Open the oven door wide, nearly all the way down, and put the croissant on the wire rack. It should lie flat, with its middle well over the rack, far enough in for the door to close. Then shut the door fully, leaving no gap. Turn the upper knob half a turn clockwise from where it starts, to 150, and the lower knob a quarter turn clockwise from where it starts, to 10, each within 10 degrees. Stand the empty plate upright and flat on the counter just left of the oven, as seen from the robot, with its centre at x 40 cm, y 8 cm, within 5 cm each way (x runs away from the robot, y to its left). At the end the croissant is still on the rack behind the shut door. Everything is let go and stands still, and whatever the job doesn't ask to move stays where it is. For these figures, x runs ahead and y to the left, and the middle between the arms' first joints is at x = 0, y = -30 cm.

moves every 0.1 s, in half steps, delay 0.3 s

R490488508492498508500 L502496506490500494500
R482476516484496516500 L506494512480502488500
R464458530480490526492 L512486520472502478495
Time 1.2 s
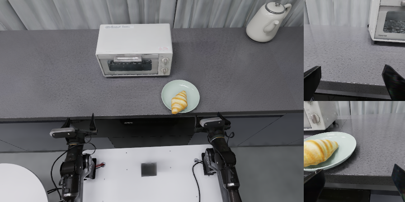C561 R567698342489526596599502511099 L421693335491518598600504508100

R450430544486488536492 L516468528470502470495
R460436538494492530500 L514462524480502476500
R454438540496492532495 L516462530482500474495
R448442542494492534495 L520460534480498470495
R452446538496494530500 L518462532482498472500
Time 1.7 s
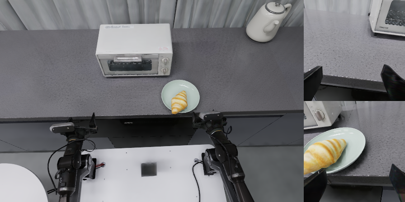C561 R560695346478538590597519516092 L423694337494536593600495508095

R448442540498494532494 L520460536484496470495
R440442544496494536494 L522460540482496468495
R446446540498496532500 L520462536484496472500
R442444542496498534493 L522460538484494472495
R438444544496498536494 L522460542484492472495
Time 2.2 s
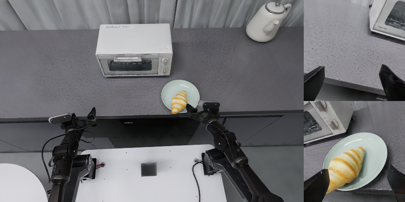C561 R550690352466541585590539518082 L425690342500548588597478512087

R442446540498498532500 L520462540486492474500
R438444542498500534494 L520460542486490474495
R434444544496500536494 L522458544484488472495
R440446542498502534500 L520460540486488474500
R436444542498502536493 L520460542486488474494
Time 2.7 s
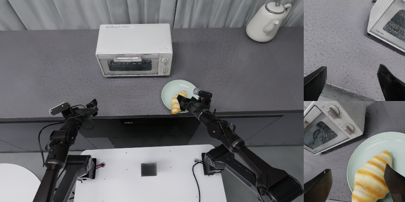C561 R538685358456539581580558515074 L429686348505557582591463521080

R432444542498502538493 L522460544486486472494
R438442538502500534500 L522462542488488476500
R434440538502500534494 L526460542488486472495
R430438540502502536494 L526458544488484472495
R438438536504502532500 L524460540488486476500
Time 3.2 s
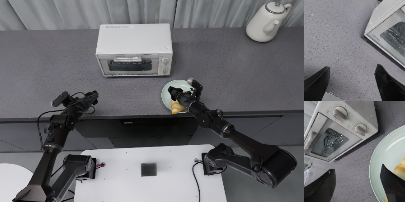C561 R525682366450537578564576505065 L432680355508565576580450534073

R436434536504504536494 L524460542488482474494
R432432538502504540494 L524458544488480474494
R442434534504504536500 L522460538490484478500
R438430534504506540494 L522458540490482476494
R432426536504506542494 L524456542490480474495
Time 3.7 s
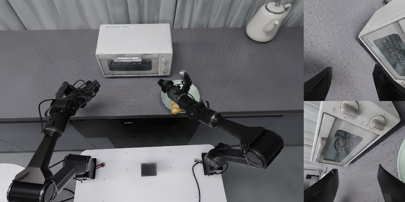C561 R513680372446533577550586498055 L435676362511569571567442546065

R444428530506506538500 L522458534492482478500
R444424530508506540494 L524458534492480476494
R444422528508504540495 L524458534492480478494
R446420528508504538500 L522458532492482478500
R454420522510504534500 L520458532492482480494
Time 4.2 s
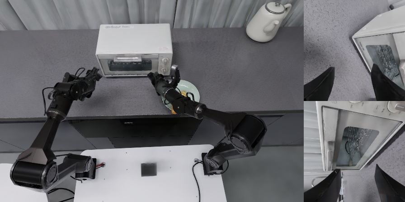C561 R500677379444527579530595489047 L439672371512573567549437560057

R464422516512502530500 L520458528494482482494
R472422512512502526500 L520460524496484482500
R478422508514502524500 L516462518496486484500
R486420504516500518500 L512466510498492490500
R494422500516498514500 L512468506500494492500
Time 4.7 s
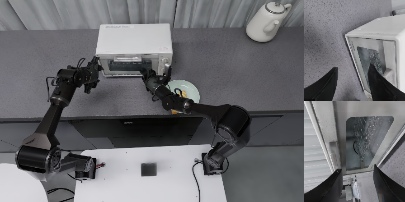C561 R489676385444521580511598483044 L443668379513576564529436571048

R498422496516498510500 L512468506500494492500
R500424494518498510500 L512466508500492492500
R500426494518498508500 L512464508500492492500
R500426494518498508500 L512464508500492492500
R502432494516498506500 L508466502500496494500
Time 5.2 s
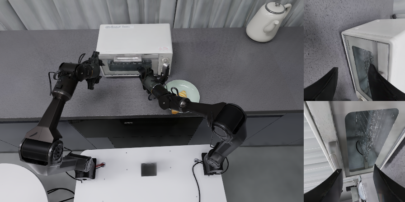C561 R487676386445519581506598481044 L444666382513577563521436574048

R502448494514498504500 L506470498
R500470496508498500500 L504472494
R498490498 L504472492
L504472492
L504472492
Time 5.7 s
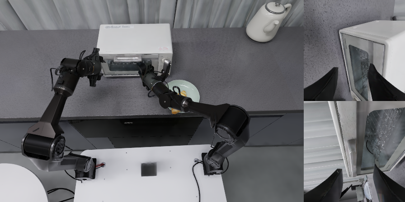C561 R487668386444512582503599488044 L445665384513577562516437576048

R500504498 L504478494
R500504500 L502484494
R500504500 L502488496
R500504500 L500492496
L500496498
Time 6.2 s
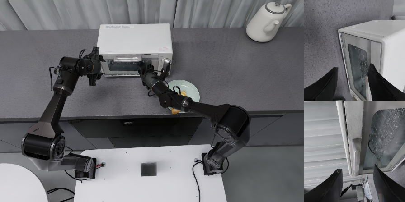C561 R487666386444510582503599489044 L446663383514577562516437576048

hold
hold
hold
R488500514500500502495
R474500528500500502495
